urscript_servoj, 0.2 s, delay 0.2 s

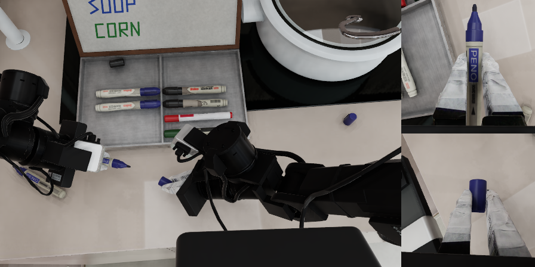R joints 56 115 -59 -19 15 14, 231 90 81, 13 78 -61, 76 -48 -45, 16. L joints -6 100 -58 34 -34 101, 276 212 83, 5 -56 -83, -94 25 -22, 15. Camera 99 39 684, 35 -1 -94, -3 -100 0
servoj([0.9780, 2.0156, -1.0306, -0.3303, 0.2615, 0.2436]) # right
rq_move(214) # right
servoj([-0.1033, 1.7532, -1.0162, 0.5962, -0.5981, 1.7586]) # left
rq_move(216) # left

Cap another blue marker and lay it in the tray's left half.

servoj([0.9811, 2.0490, -1.0895, -0.3214, 0.2759, 0.2832]) # right
rq_move(255) # right
servoj([-0.1857, 1.7083, -0.9563, 0.5068, -0.5834, 1.6649]) # left
rq_move(255) # left
